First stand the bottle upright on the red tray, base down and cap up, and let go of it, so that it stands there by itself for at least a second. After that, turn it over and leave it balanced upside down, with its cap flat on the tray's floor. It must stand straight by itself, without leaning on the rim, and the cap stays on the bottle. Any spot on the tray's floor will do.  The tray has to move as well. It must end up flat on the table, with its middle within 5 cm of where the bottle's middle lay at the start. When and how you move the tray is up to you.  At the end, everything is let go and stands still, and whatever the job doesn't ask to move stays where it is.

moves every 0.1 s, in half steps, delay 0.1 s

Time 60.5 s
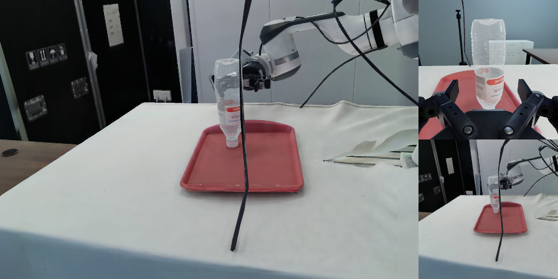C522 R517563490467499406406501533088e633525493

R501502493
R503504494
R503504497
R503506500
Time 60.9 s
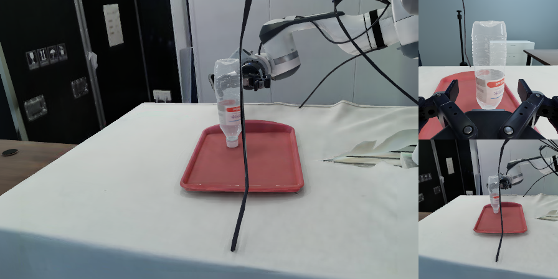C522 R517563489468499405405500532088e633525493

R501506501
R500506503
R499508501
R497508500
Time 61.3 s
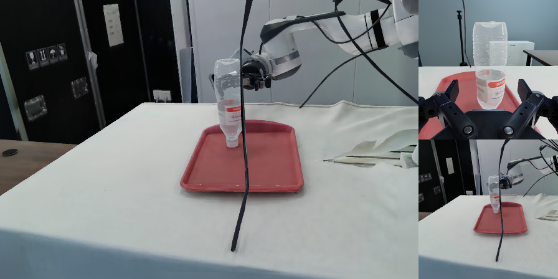C522 R517563489467499405405500533088e634525493

R497508500
R497506500
R497504500
hold
hold
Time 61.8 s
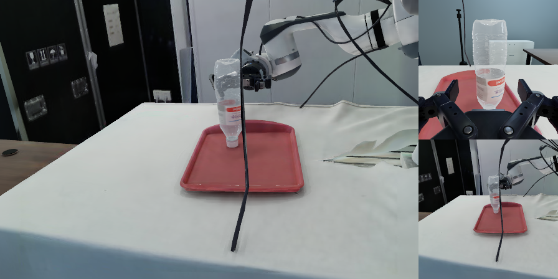C522 R517563489467499406406500533088e634525493

hold
hold
hold
hold
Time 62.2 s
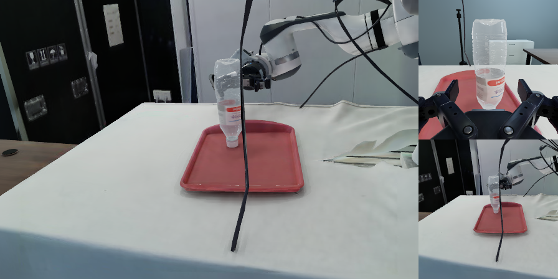C522 R517563489467499406406500533088e633525493

hold
hold
hold
hold
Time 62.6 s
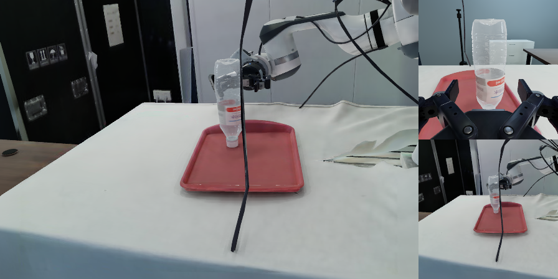C522 R517563489467499405405500533088e633525493

hold
hold
hold
hold
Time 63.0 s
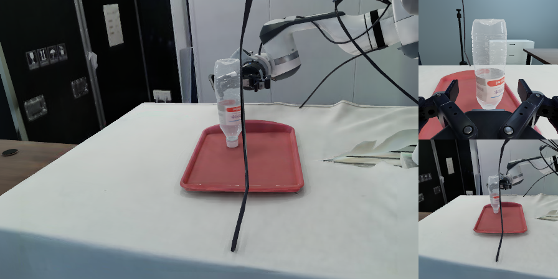C522 R517563489467500405405500533088e633525493

done
